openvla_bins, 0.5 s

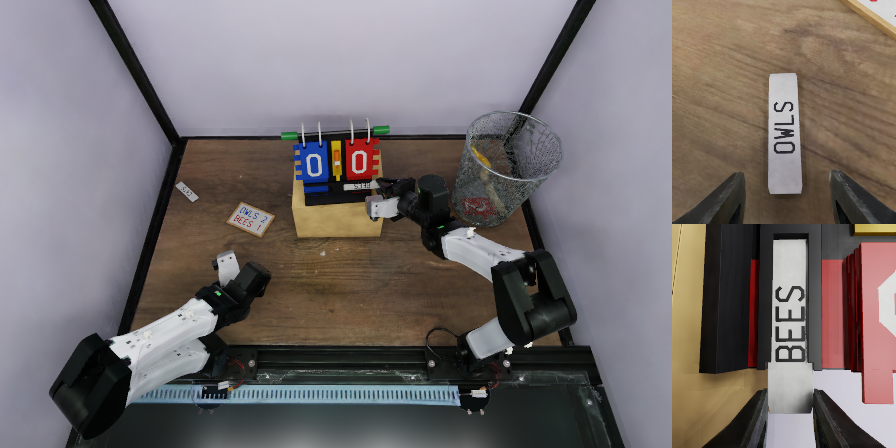R 115 -99 952, -57 -49 66, -4 -79 -62, 24. L -270 150 978, -28 -17 94, 92 -34 21, 43. Camera 959, -1 -52 -86

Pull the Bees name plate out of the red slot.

138 127 128 128 128 128 56 128 128 128 128 128 128 121
